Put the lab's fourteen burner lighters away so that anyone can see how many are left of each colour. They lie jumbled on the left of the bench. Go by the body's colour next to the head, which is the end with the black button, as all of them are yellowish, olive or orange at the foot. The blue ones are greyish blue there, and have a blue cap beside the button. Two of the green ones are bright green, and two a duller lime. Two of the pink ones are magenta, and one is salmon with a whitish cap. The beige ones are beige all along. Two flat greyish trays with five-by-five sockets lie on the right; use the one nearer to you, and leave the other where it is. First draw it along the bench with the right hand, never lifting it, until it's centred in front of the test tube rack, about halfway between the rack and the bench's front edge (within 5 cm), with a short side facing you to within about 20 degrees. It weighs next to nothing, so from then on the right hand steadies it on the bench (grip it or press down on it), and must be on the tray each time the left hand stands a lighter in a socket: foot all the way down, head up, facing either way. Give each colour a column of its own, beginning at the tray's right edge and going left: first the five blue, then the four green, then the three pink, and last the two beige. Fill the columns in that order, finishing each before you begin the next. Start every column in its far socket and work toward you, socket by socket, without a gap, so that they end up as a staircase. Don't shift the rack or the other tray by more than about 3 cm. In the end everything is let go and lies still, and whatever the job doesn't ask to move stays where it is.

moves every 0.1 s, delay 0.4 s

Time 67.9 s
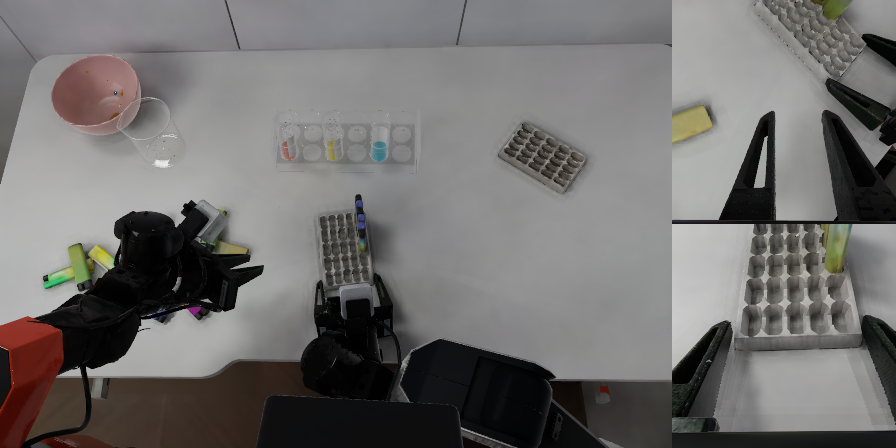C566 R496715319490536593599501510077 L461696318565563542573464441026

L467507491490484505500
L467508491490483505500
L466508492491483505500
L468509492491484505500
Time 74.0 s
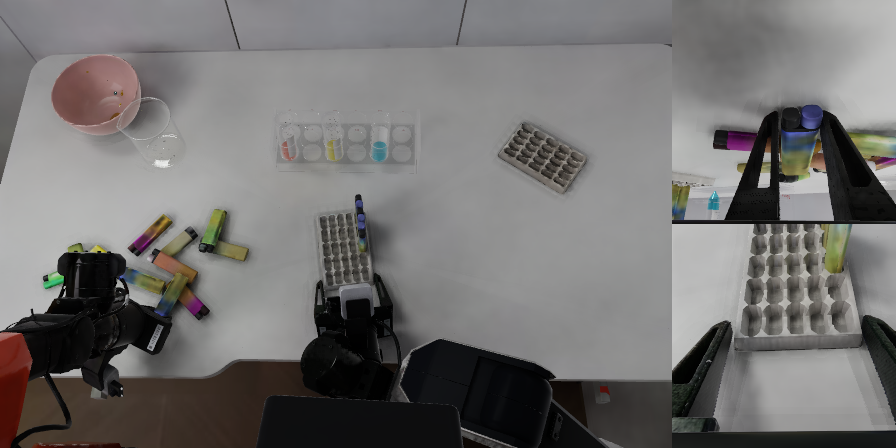C566 R496715319490536593599501510077 L425716307520593532413501549022

L500486504504500500490
L500495502
L500497501
L500497501
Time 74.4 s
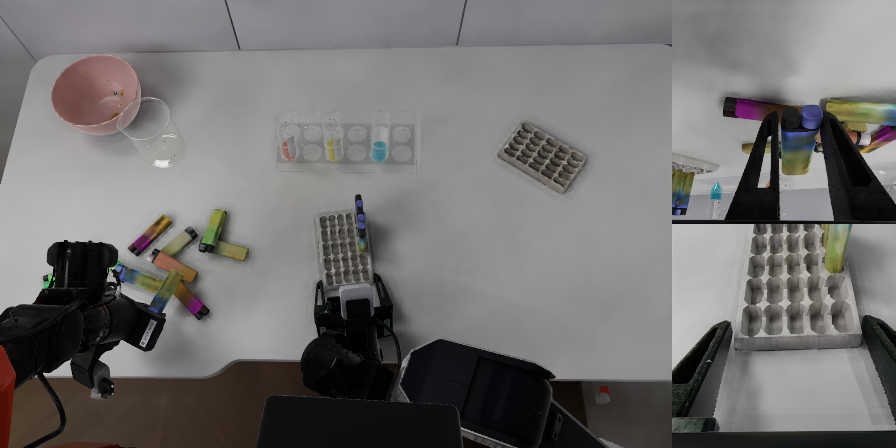C566 R496715319490536593599501510077 L425707307520593532413501549022

L499497501
L499498501
hold
hold
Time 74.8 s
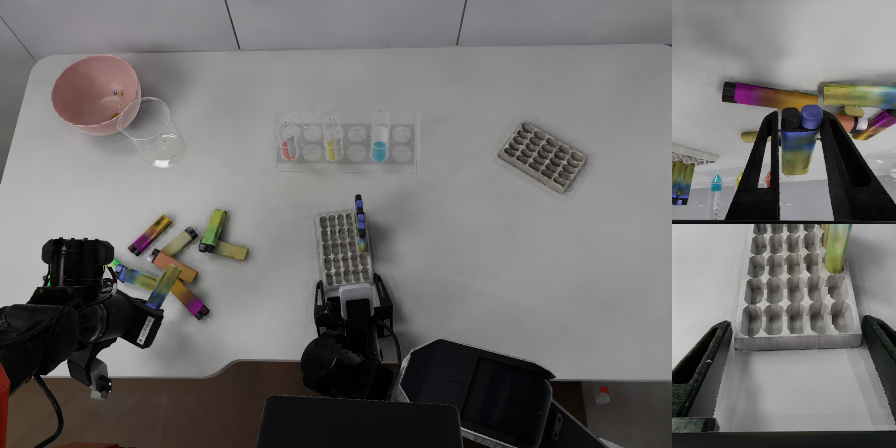C566 R496715319490536593599501510077 L425706308520592534413501549022

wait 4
L500500500504521508490
L500500500508543516490
L500500500510549519490
L500501500510548519490
L500501500509548519490
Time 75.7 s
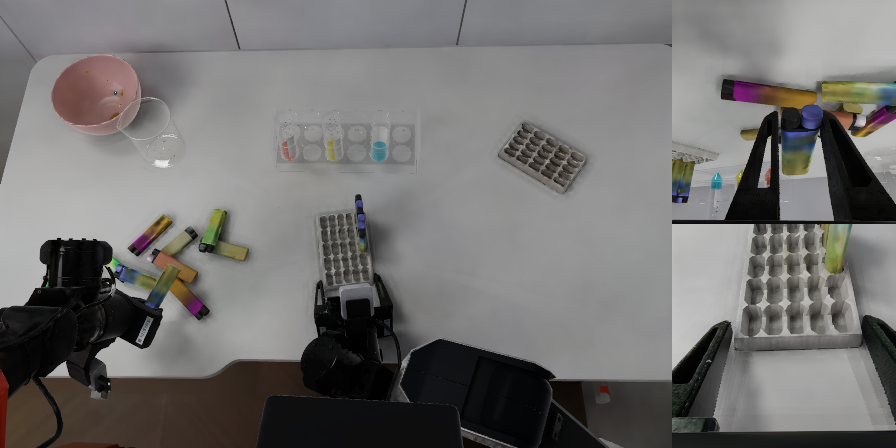C566 R496715319490536593599501510077 L425706308520592534427490568022

R501502499 L500501500509549519490
L500500501510549519490
L500501500509549519490
L504500501507531511490
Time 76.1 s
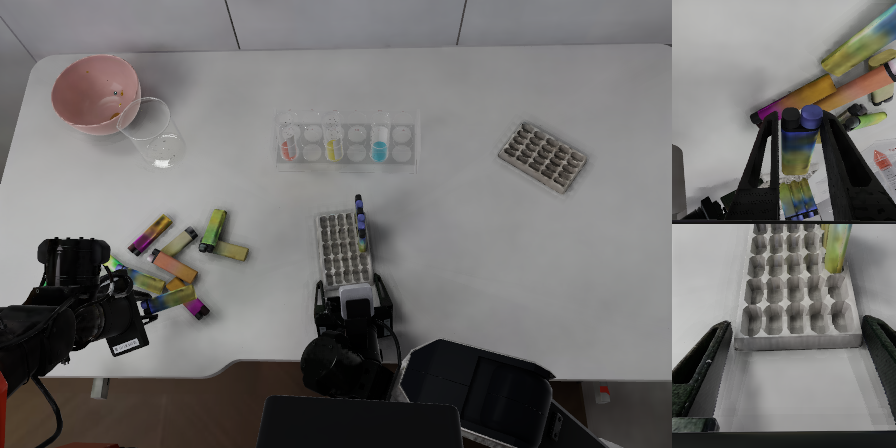C566 R496715319490536593599501510077 L425705308520592535488467594022

L508498502504514503490
R501502500 L513496502505513501490
L517494502506515500490
R501502499 L520492502507517500490
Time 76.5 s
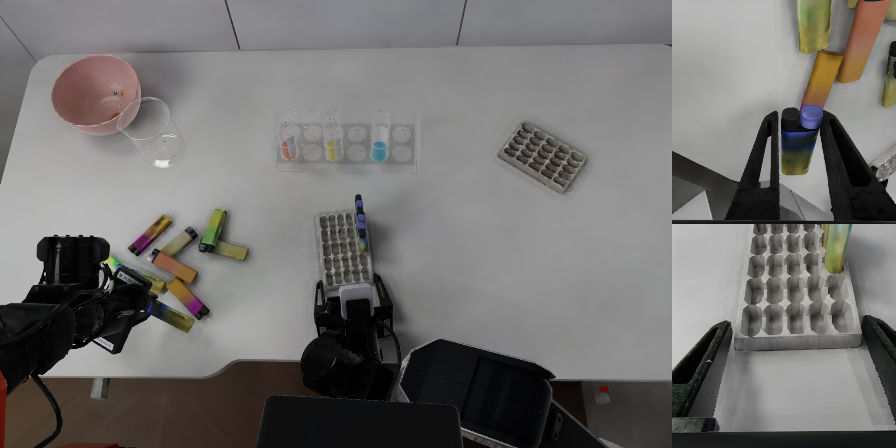C566 R496715319490536593599501510077 L425705308520591536553459574022

L522491502508518500490
L524491503509518499490
L525490503509518499490
L525490503509519500490
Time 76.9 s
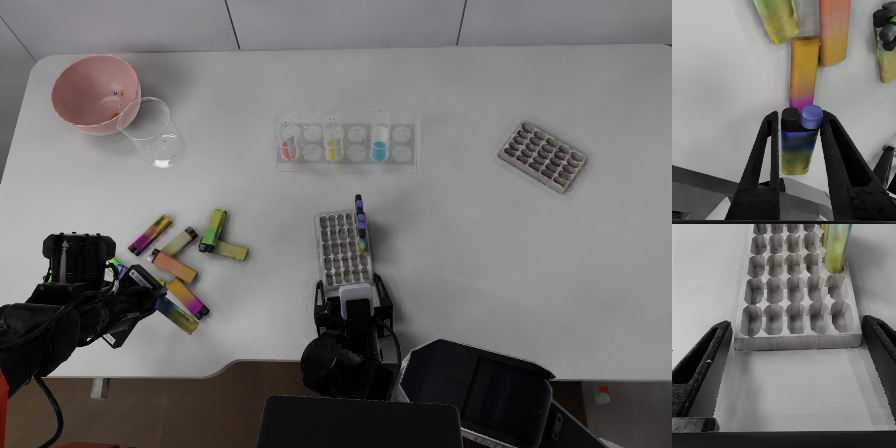C566 R496715319490536593599501510077 L430703309526589538565455561022

R501502500 L526490503509519499490
L527490504510518499490
R501502499 L526490504511518499490
L526491504511518499490
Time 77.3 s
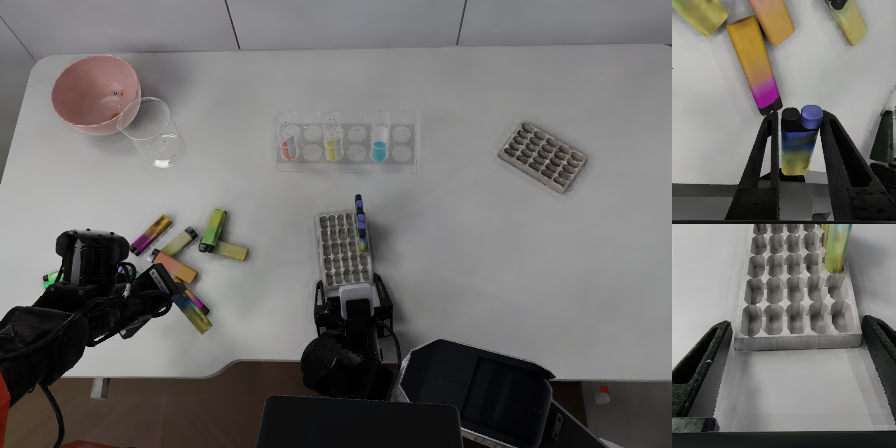C566 R496715319490536593599501510077 L438700310536584541577449537022

L525493503510518499490
L525494503510518499490
L525495503510517500490
R501502500 L525497503510516500490
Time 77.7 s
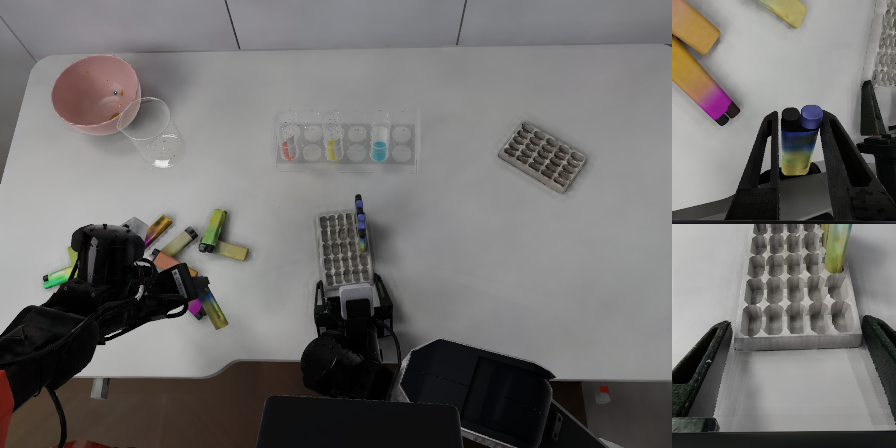C566 R496715319490536593599501510077 L447695313547576545582444509022

L525497502510516499490
L524498502510516499490
L524500502510516500490
R501502499 L524501502511516500490
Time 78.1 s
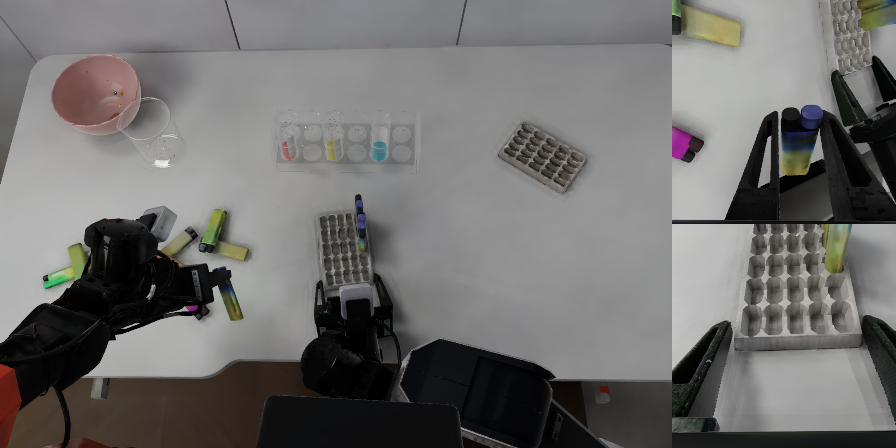C566 R496715319490536593599501510077 L456691315558568545581444480022

L524502502511516500490
L523503502510515500490
L523504502511515500490
L524505502511515500490
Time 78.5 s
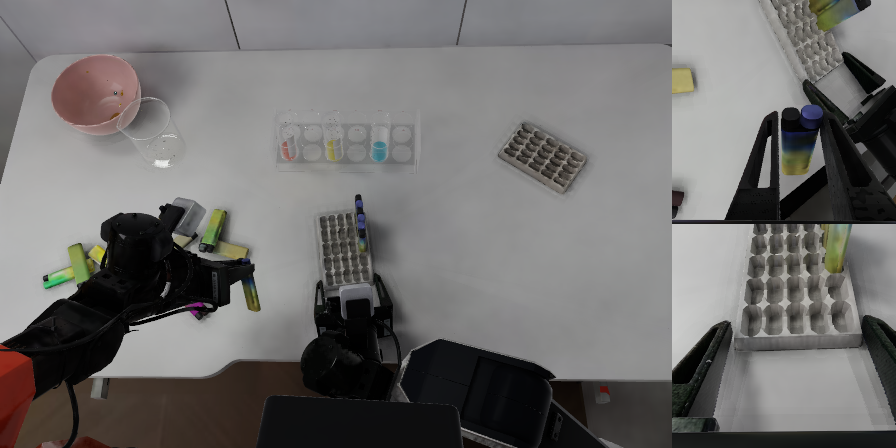C566 R496715319490536593599501510077 L464688317568559543573449454022

L524506501511515500490
L524507501511515499490
L524508502511514499490
L523510502511514500490
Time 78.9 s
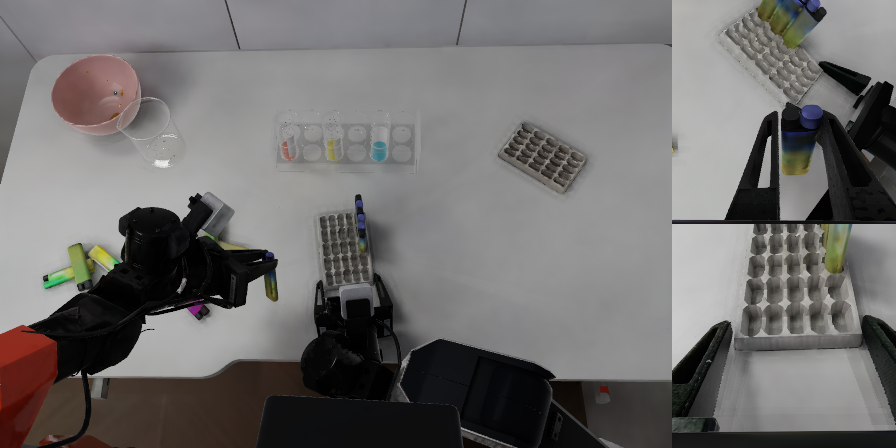C566 R496715319490536593599501510077 L472687318577550539561460431022

L523510502512514500490
L523511502512514499490
L524511502512513499490
L523513503512513500490
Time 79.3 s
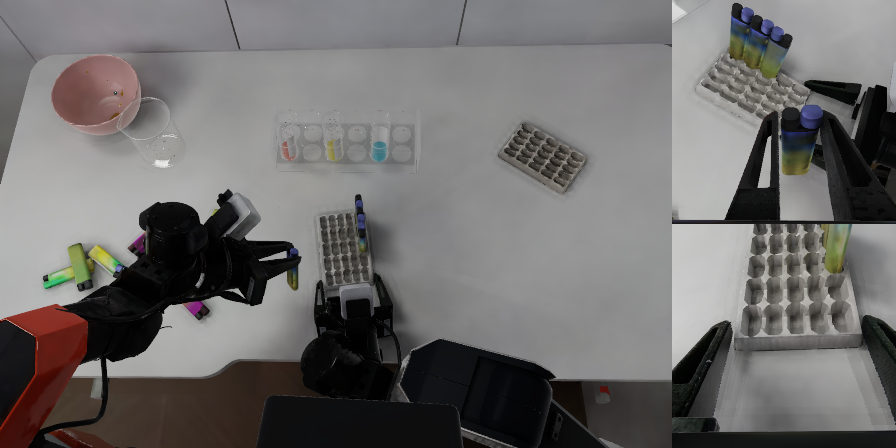C566 R496715319490536593599501510077 L482687320586540531543477412022

L523513503513513499490
L522514503513513499490
L521516503512513499490
L514514502505507500490
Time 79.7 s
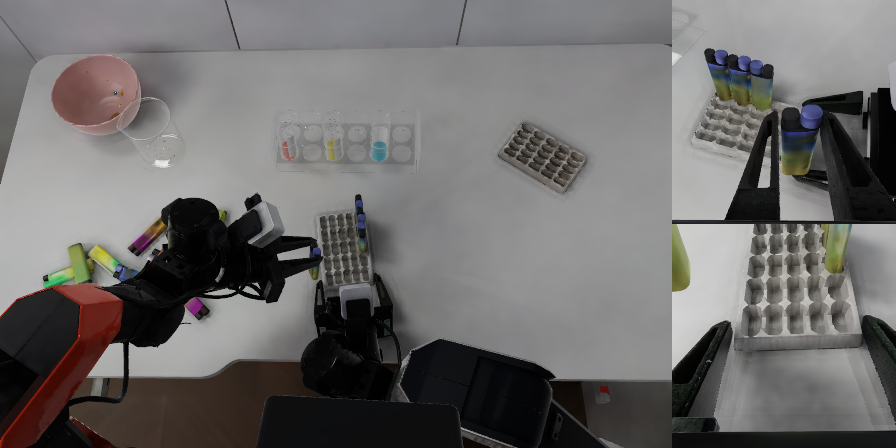C566 R496715319490536593599501510077 L489688321591533524528494404022

L512514502503505500490
L513511501505506499490
L513511501505507499490
L509511500502504500490
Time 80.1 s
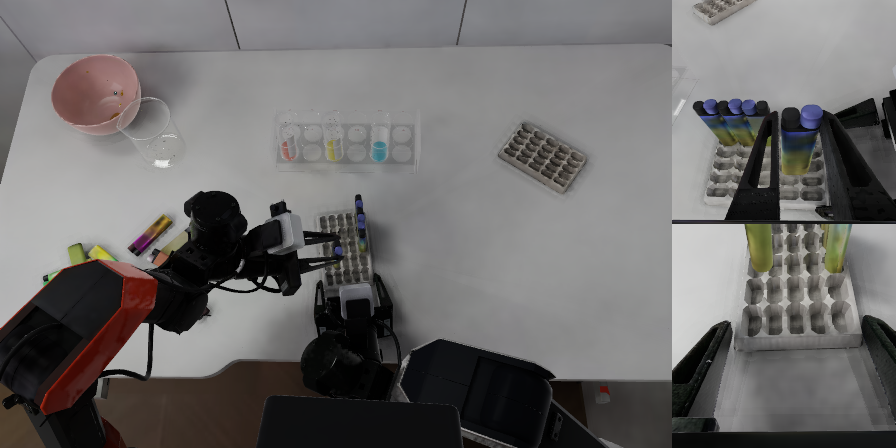C566 R496715319490536593599501510077 L495690322595527516514511402022

L507510500
L508509500
L508509500
L509509501
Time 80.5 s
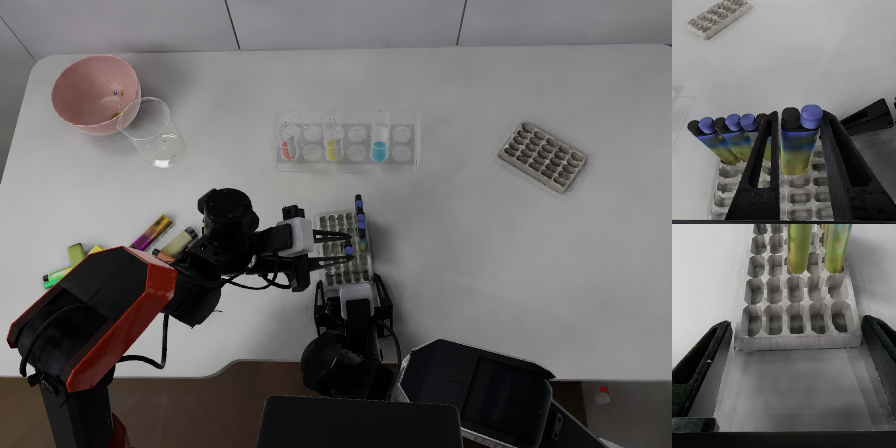C566 R496715319490536593599501510077 L498692323596524512508518402022

L508509501
L506507499
L504505499
L503503499
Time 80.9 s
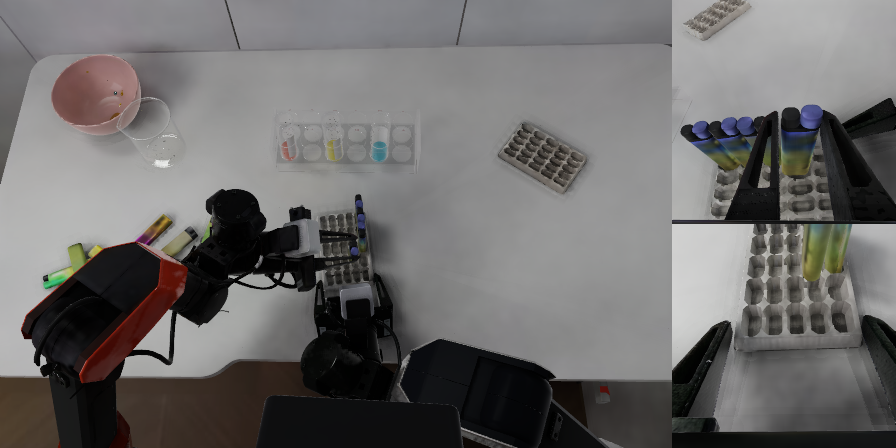C566 R496715319490536593599501510077 L500694324596524512508519402022

L502503499
L502503498
L502503498
L502502499
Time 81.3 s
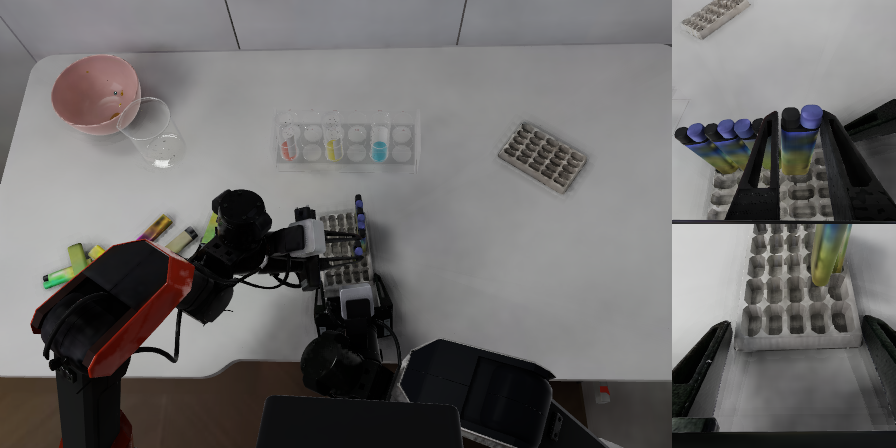C566 R496715319490536593599501510077 L501695324596524512507519402022

L501502499
hold
hold
hold
R501502499
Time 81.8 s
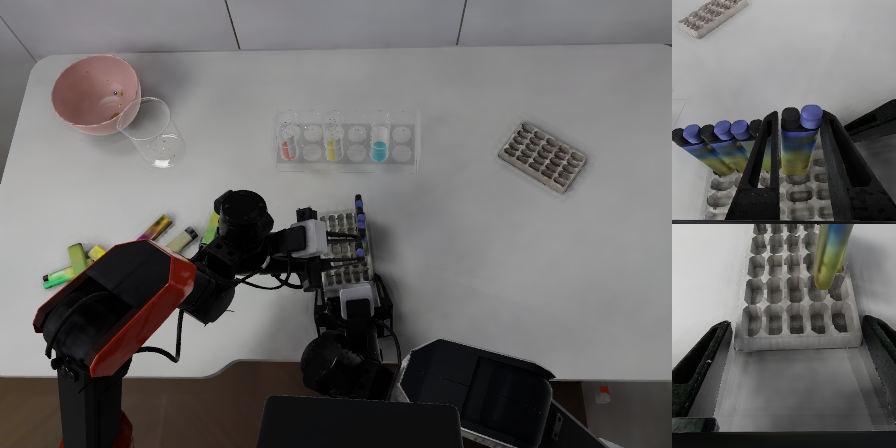C566 R496715319490536593599501510077 L502696324596525511507518402022

hold
L504502501500502503490
L508504503499503505490
L507503503499502503490
L504503501
L501506500
L500506500
L501505500
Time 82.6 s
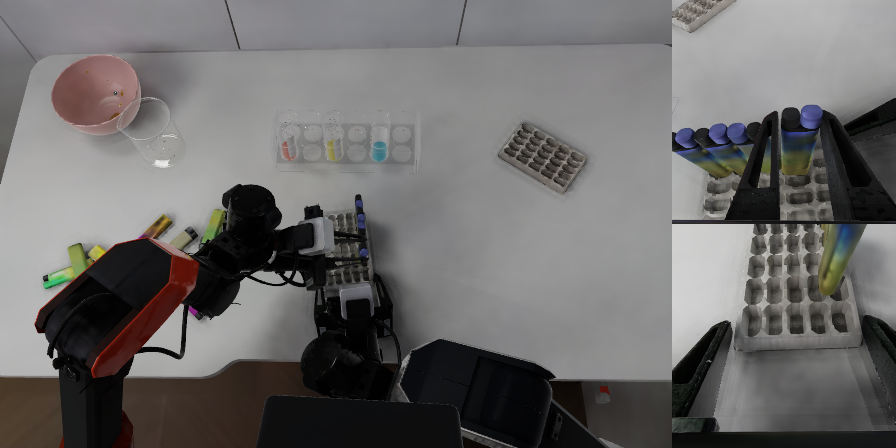C566 R496715319490536593599501510077 L504697325595529509504517401022

L502505500
R501502500 L501505499
L501505499500500500490
L500505499498500499490
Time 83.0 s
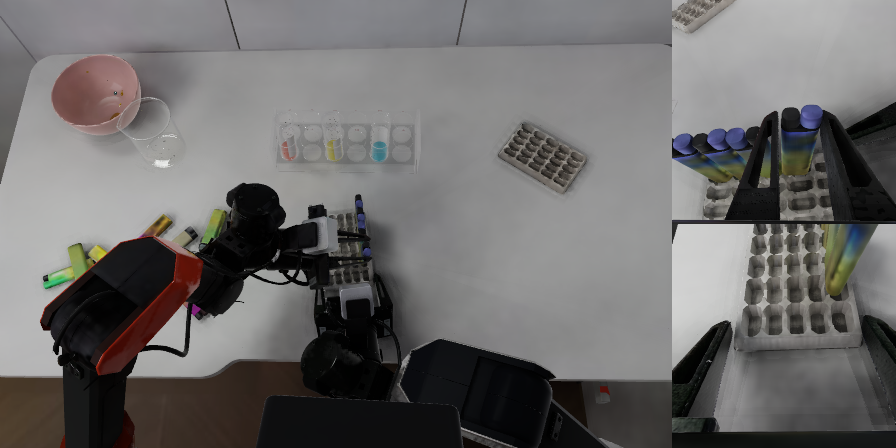C566 R496715319490536593599501510077 L504697325596528509504517402022

L499505498496500498490
R501502499 L497505501494500497490
L496505504492500497490
L497505504493500498490
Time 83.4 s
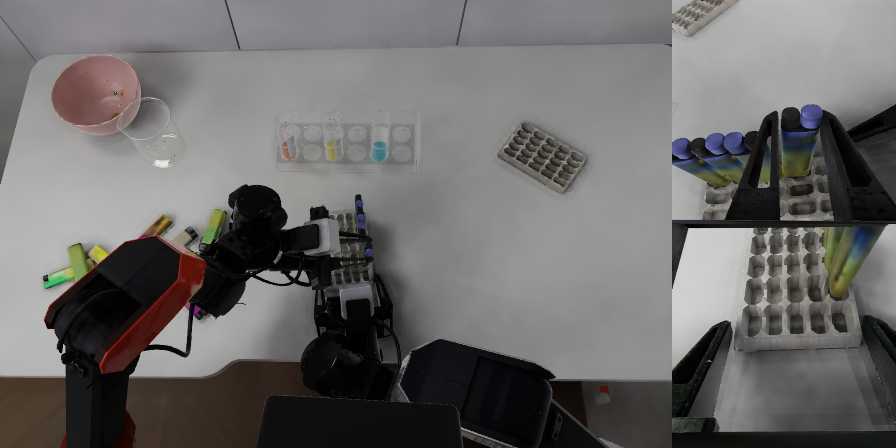C566 R496715319490536593599501510077 L505698325596527509504517402022

R501502499 L497505504495500498490
L497505504496500498490
L497504502
L498503501
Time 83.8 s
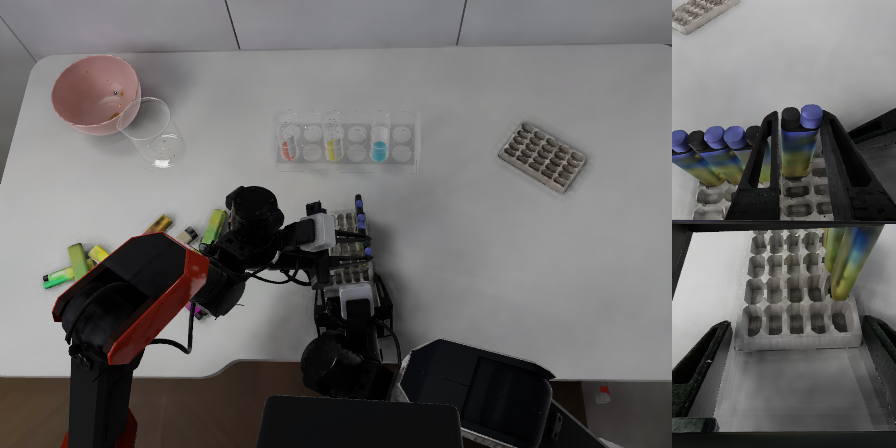C566 R496715319490536593599501510077 L505698325597524507505509401022

L498502500
R501502500 L498502500
hold
hold
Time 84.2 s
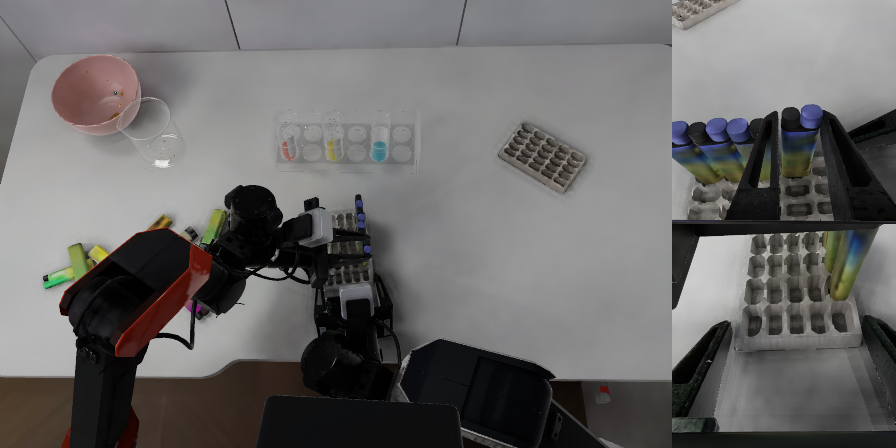C566 R496715319490536593599501510077 L504699326597522506505506400022

hold
hold
R501502499
hold
hold
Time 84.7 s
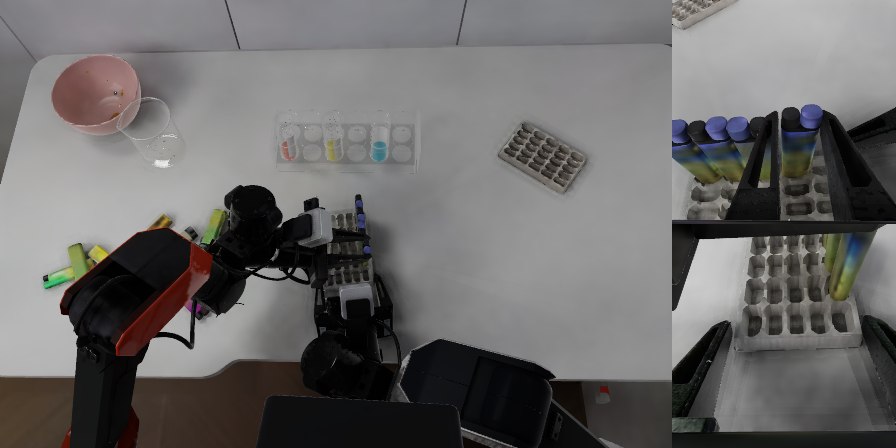C566 R496715319490536593599501511077 L504699326597522506505506400022

hold
hold
L500500500500500500514
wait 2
L501499501500500500492
R501502499 L501499501500500500491
L501498500501500499494
L501498500
R501502499
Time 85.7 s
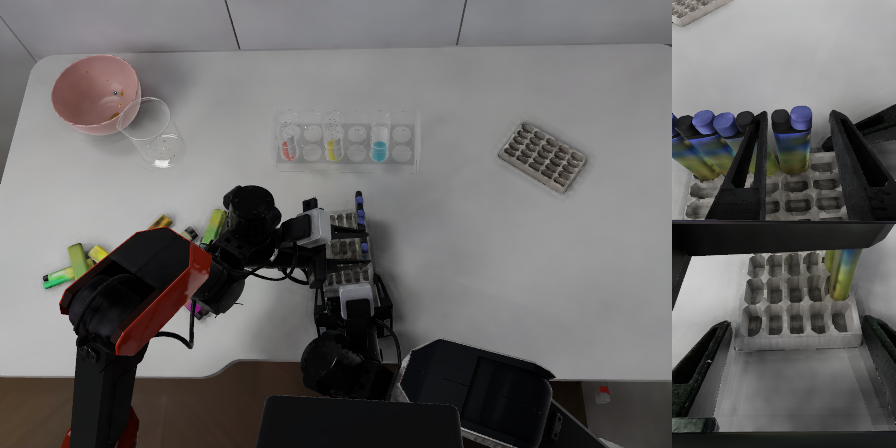C566 R496715319490536593599501511077 L504700326597523506505505400029

hold
R501502500 L498499499
R501502500 L495497499
L487492499
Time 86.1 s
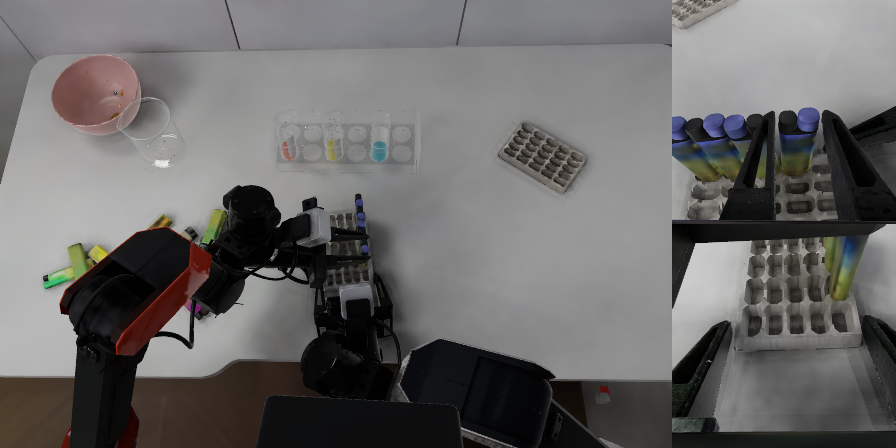C566 R496715319490536593599501511077 L504700326597522506505506400026

L481489500
R501502499 L477485501495494502500
R501502499 L475485501490489504500
L474483501489487505500
R501502500 L474482501489487504500
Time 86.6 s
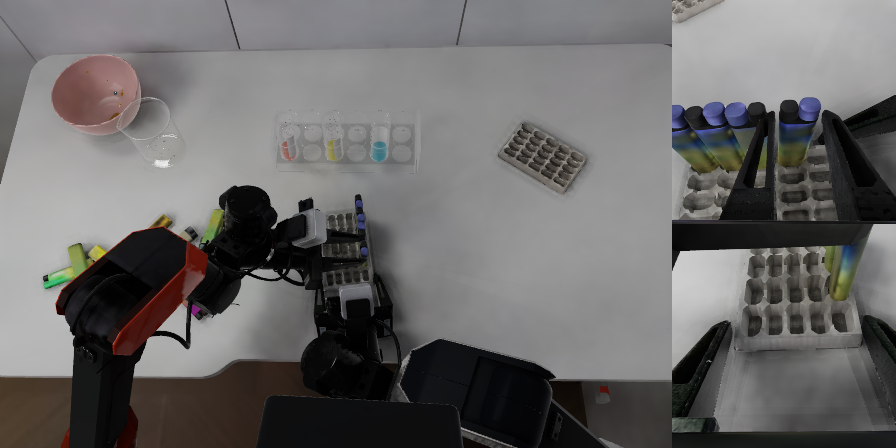C566 R496715319490536593599501511077 L500699325597523505504504400026

L474482501489486504500
L473484501489486504500
L473484500490486504500
L473485500490486504500
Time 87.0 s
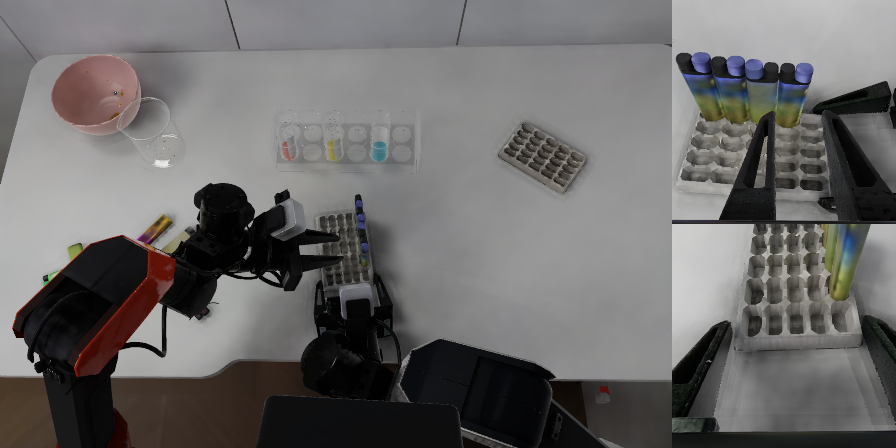C566 R496715319490536593599501511077 L491697325593533514520486403026

R501502499 L474486500489486504500
L474486501489485504500
L474486502490485504500
L474486502491486504500
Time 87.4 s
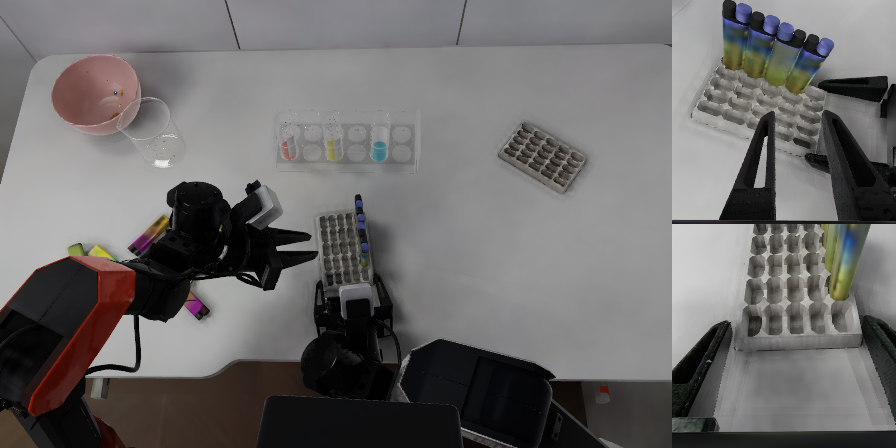C566 R496715319490536593599501511077 L480695325585546525542469415026

L475488502491486503500
L475489502490485503500
L474491501490485504500
L474491501490485504500
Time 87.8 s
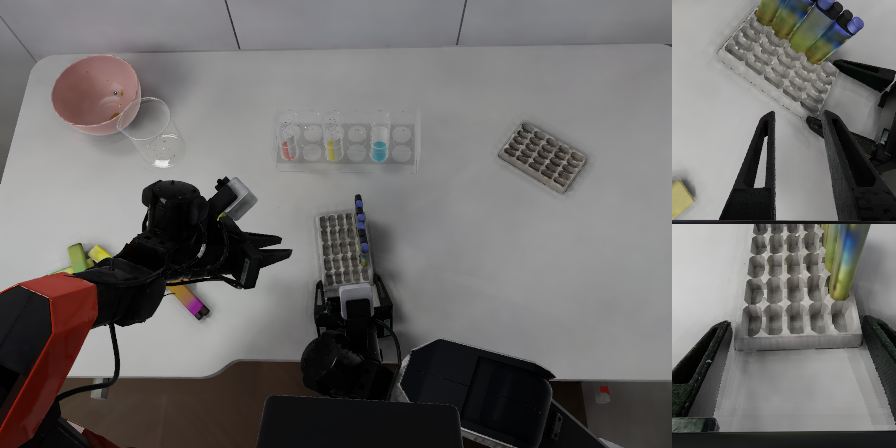C566 R496715319490536593599501511077 L472694325577556531558459429026

L474492502490485504500
L474494502490485504500
L474496502490485504500
L474497501490485504500
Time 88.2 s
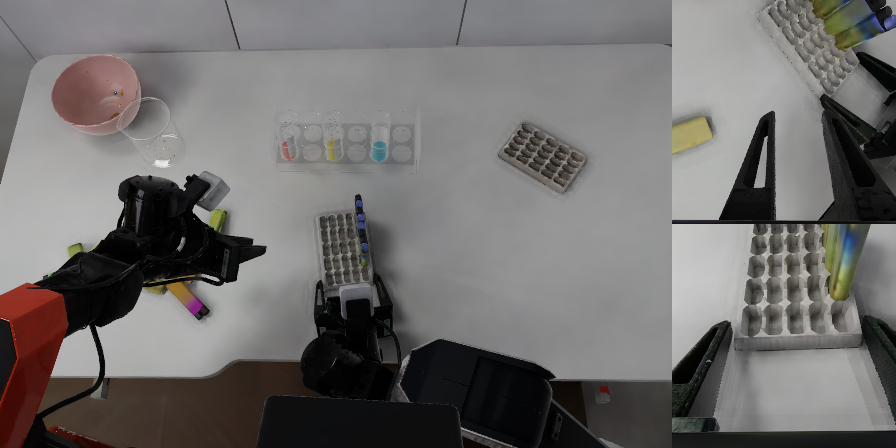C566 R496715319490536593599501511077 L462693325566566534573453451026

L474498502491485504500
R501502499 L474499502491485504500
L474500501490485504500
L474501502490485504500
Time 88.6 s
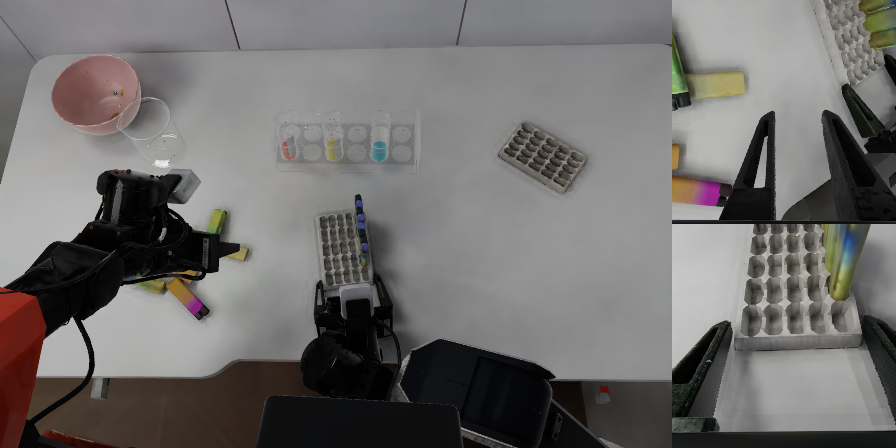C566 R496715319490536593599501511077 L452693325553577535585452478026

L474503502490485505500
L474505502489484505500
L474507501489485505500
L474507501489485505500
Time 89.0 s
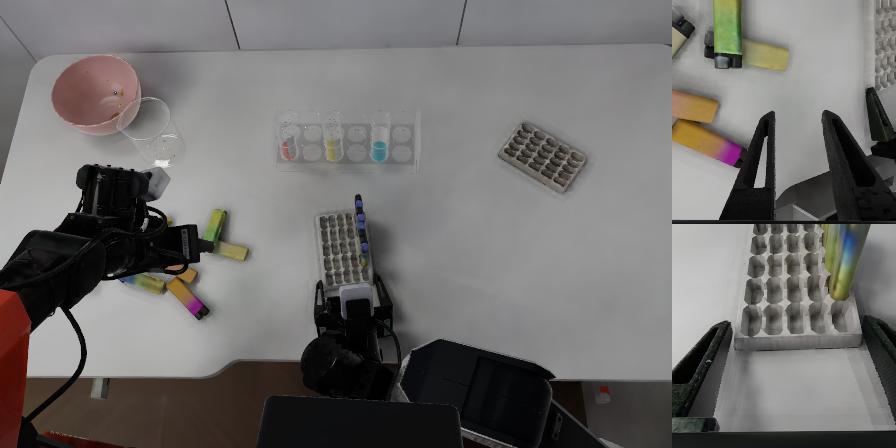C566 R496715319490536593599501511077 L442693325541585533590456502026

L474508501489485505500
R501502500 L474509502489485505500
L473510501489485505500
L473511501489485505500
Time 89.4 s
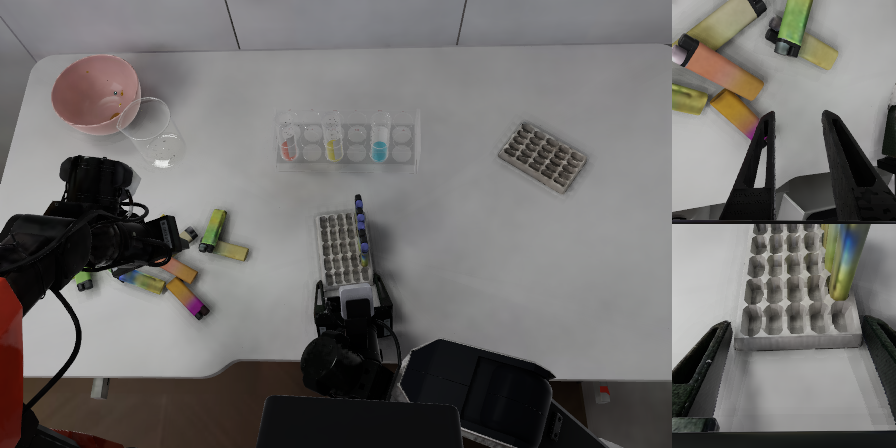C566 R496715319490536593599501511077 L433695324529592526590465527026

L472511501489485505500
L471512501490485505500
L472512500490485506500
L476511500491487505500
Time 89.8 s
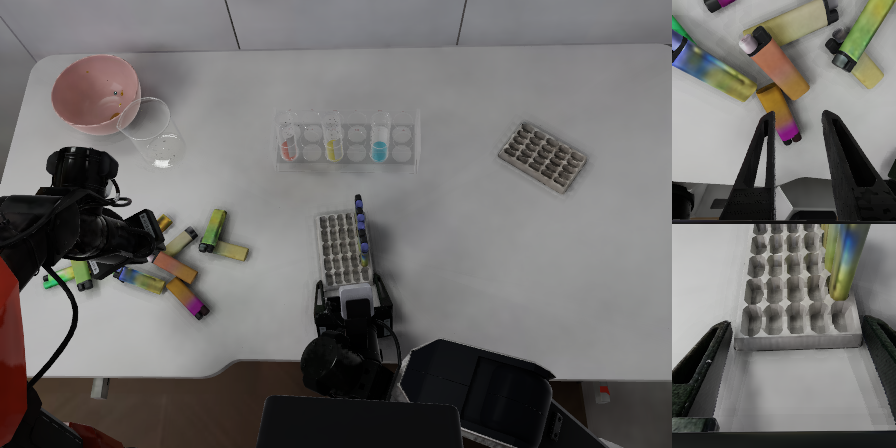C566 R496715319490536593599501511077 L423698324517597517584476549026

L482508501493490503500
L485508501494492503500
L487507500494493503500
L489507500495494502500
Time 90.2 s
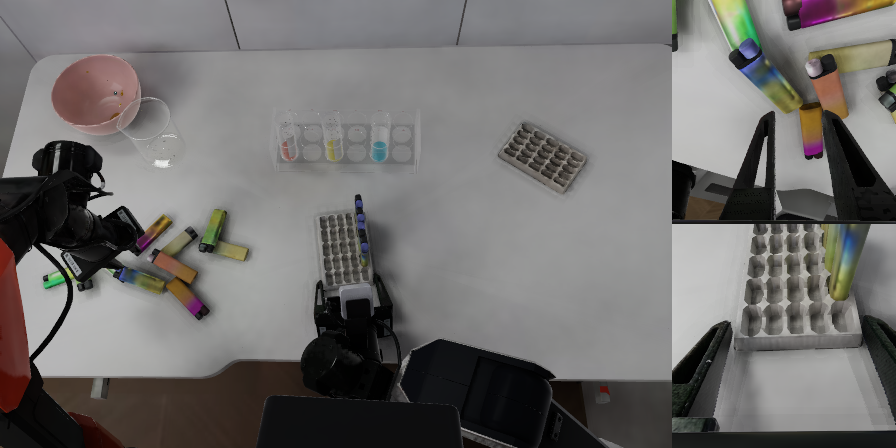C566 R496715319490536593599501511077 L414701324509599508576488564026

R501502499 L491506501496495502500
R501502499 L493504501497497502500
L496502501498475501500
L498501501498452501500
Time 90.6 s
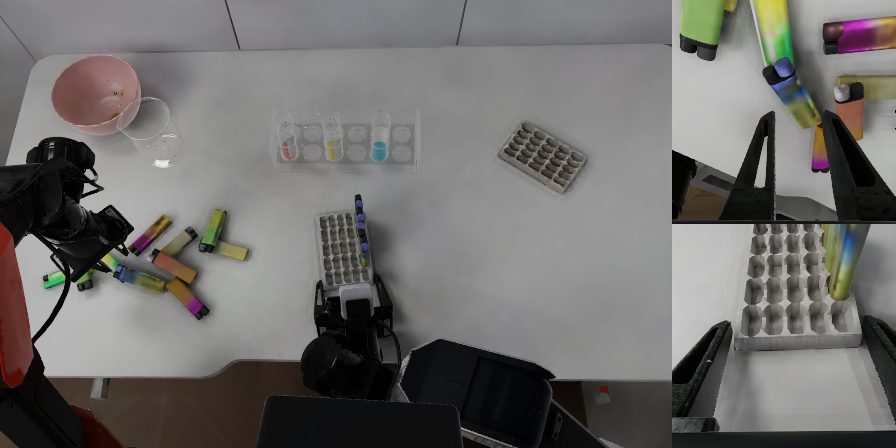C566 R496715319490536593599501511077 L410703324505600502570496572026

R501502499 L498503500499469500500
L499506500500493500500
R501502500 L499508500
L500506500
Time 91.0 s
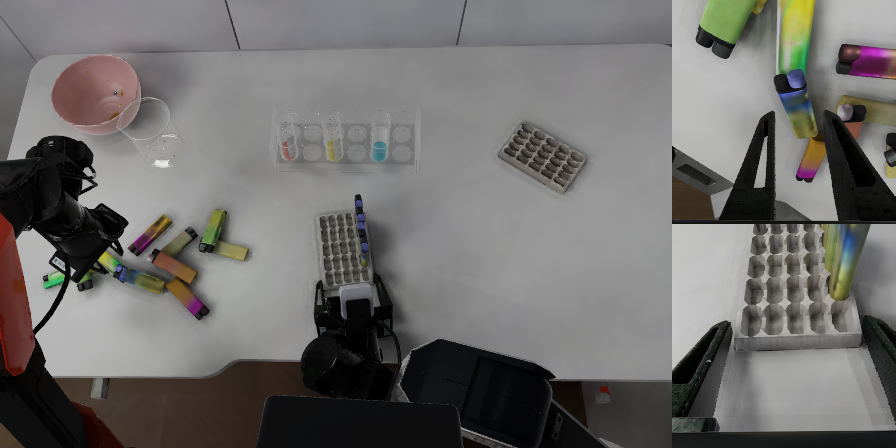C566 R496715319490536593599501511077 L408704324503600499538500593026

L500503500
hold
hold
R501502499
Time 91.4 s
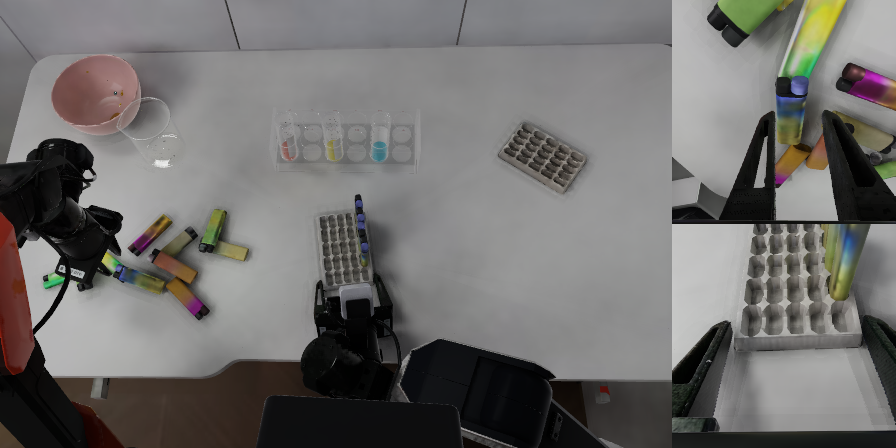C566 R496715319490536593599501511077 L408706324503600499532500595026

R501502499
R501502499
hold
R501502500
hold
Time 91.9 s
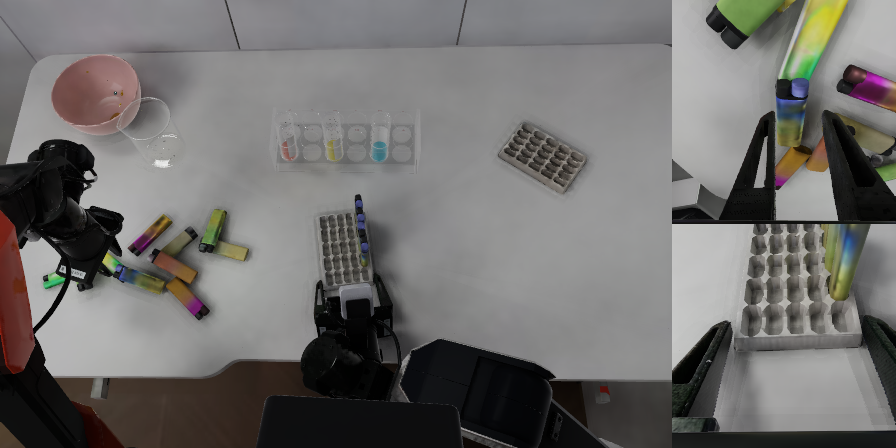C566 R496715319490536593599501511077 L408707324503600499532500595027

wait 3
R501502499 L501508498500501500506
L502515497500502499506
L502516496
L501514498
L500511499
L500510499
R501502499 L501507500
L501504499
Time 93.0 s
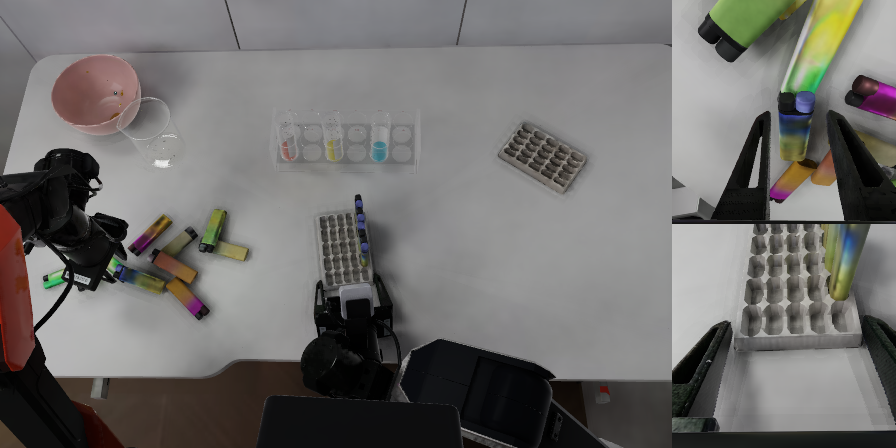C566 R496715319490536593599501511077 L408712323503600499533499594031

L501502500499500500469
R501502500 L501501500499500500469
R501502500 L500500500500500500479
L500500500500500500479
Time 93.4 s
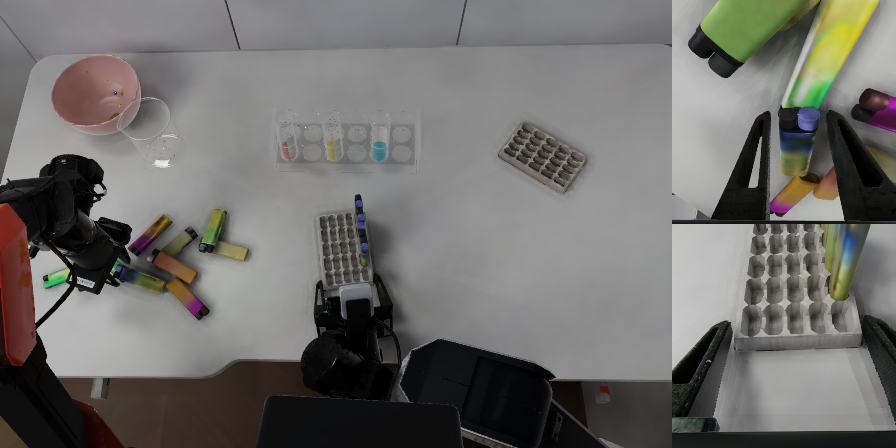C566 R496715319490536593599501511077 L408715323503600499533500594031

L500500500500500500479
L500498500
R501502499 L500495500
L500488500
L500482501
R501502499 L500474502
L500467502
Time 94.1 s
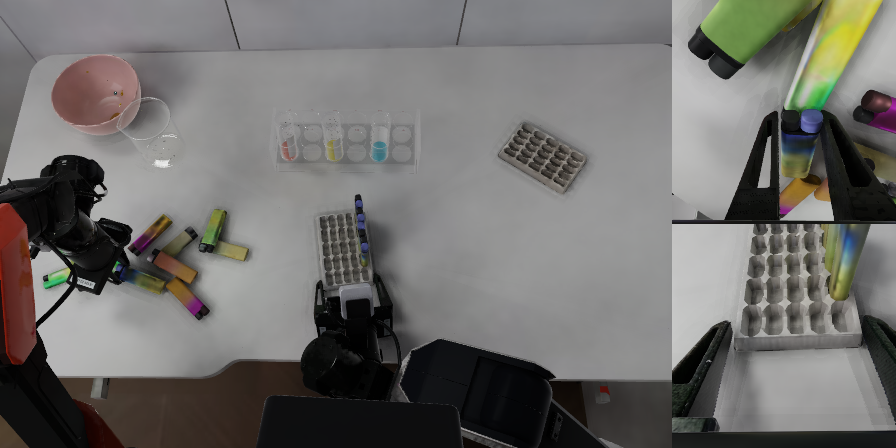C566 R496715319490536593599501511077 L408714323504600497533501594022

L500476503
L499488503
R501502500 L500496500
R501502500 L500497500
